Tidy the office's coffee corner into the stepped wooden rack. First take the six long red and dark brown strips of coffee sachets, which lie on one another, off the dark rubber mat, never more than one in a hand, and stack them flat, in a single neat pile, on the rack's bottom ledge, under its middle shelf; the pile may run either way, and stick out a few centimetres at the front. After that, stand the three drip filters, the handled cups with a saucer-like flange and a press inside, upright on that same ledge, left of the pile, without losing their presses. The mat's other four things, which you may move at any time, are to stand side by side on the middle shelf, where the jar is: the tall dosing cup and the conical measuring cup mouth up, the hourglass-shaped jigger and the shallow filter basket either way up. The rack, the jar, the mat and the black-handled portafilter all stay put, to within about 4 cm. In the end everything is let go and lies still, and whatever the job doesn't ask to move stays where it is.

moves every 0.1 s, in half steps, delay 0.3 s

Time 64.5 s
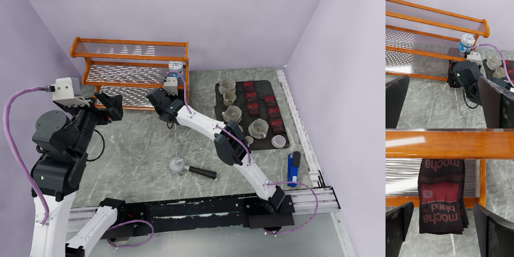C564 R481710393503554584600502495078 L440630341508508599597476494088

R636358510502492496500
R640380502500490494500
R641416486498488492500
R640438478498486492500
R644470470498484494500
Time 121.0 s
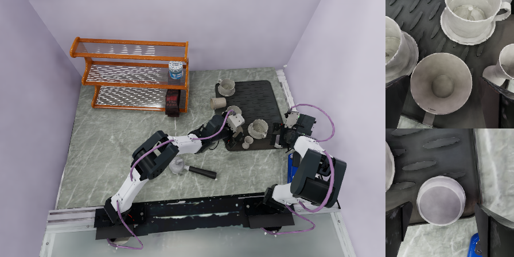C564 R607736353505583556599501488080 L556731364581537544548499412087

hold
L500502500500500500464
L500502500500500500464
L500502500500500500473
L500502500500500500483
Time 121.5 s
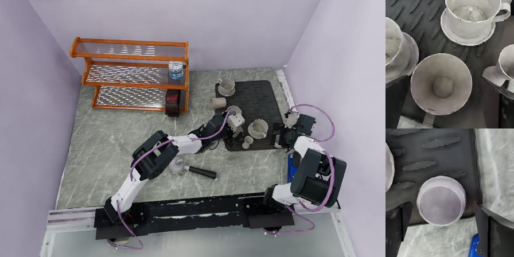C564 R607736353505583556599502488080 L556731364581537545548499412074

L502474502502500498483
L504448502504500494483
L502430502504500494490
L500414502506500494490
L488398497504498494490
L476382497506494492490
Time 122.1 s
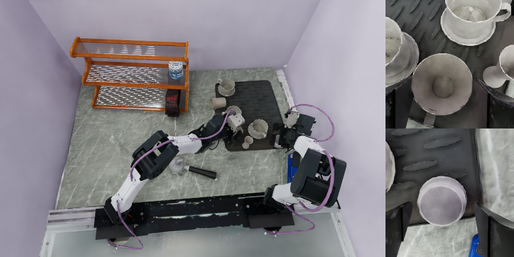C564 R607736353505583556599502488080 L556731364581537545548499412069

L450372491506488492490
L425380486504484494490
L385406475500476498490
L361426472498472500490
L335442474498464500490
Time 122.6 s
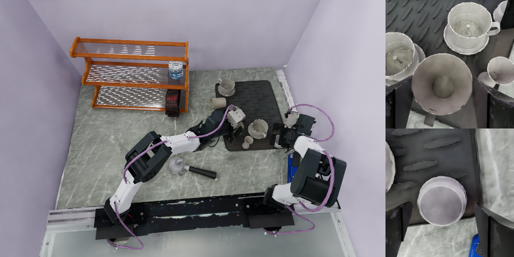C564 R607736353505583556599502488080 L551714362581534548551500414069

L323446478498460500490
L320444488498454498490
L322442496498452498490
L325442514498446498490
L324452524496442500490
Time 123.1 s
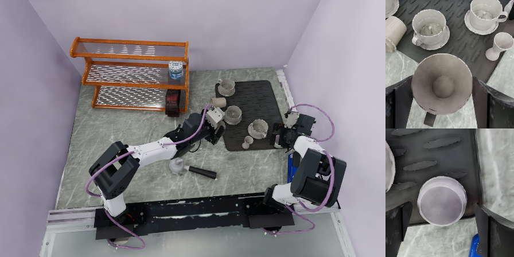C564 R607736353505583556599502488080 L522703357569535563568500426069

L331470542492438504490
L335488554488434507490
L346494569485438509490
L355482580488440507490
L370456595494448502490
